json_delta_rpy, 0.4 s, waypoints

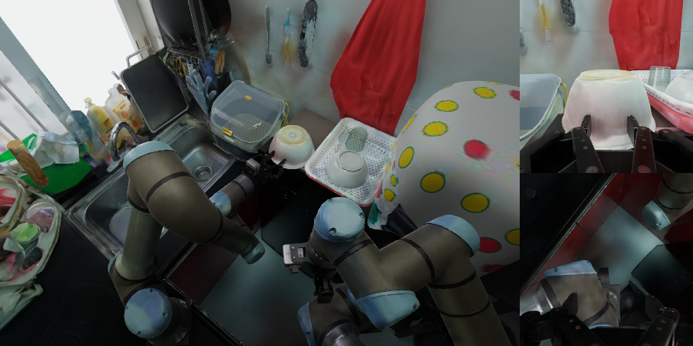R 31 -148 497, 0 0 -100, 100 -3 0, 87. L 490 -106 382, 70 -70 -17, -71 -71 0, 50. Camera -156 -14 1229, 57 -2 -82, -7 -100 -3

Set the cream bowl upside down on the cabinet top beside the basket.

{"right": {"grip": 1.00}, "left": {"position": {"x": 37.8, "y": -41.4, "z": -0.2}, "rotation": {"roll": 0.0, "pitch": 0.1, "yaw": 0.0}}}
